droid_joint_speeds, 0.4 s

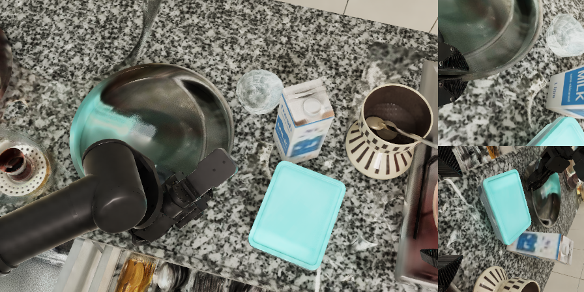R joints -27 -84 52 -114 -56 7 26, 425 -218 150, 40 72 -57, 87 -49 -1, 100. L joints -39 39 -49 -106 73 69 42, 494 150 44, 53 -8 -85, -50 -83 -24, 6. Camera 165 -1 1062, 38 13 -91, 33 -94 0

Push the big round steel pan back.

[0.00, 0.00, 0.00, 0.00, 0.00, 0.00, 0.00, 0.05, -0.23, 0.12, -0.14, 0.26, -0.31, -0.12, -0.55, 1.00]
